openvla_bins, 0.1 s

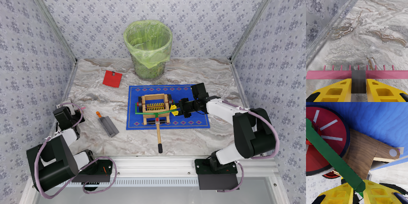R 111 47 858, -73 21 65, 19 98 -10, 10. L -440 63 880, -33 -33 88, 91 -36 21, 15. Camera 853, -1 -50 -87

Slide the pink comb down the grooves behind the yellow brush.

128 128 128 128 128 128 0 141 122 120 122 131 130 0
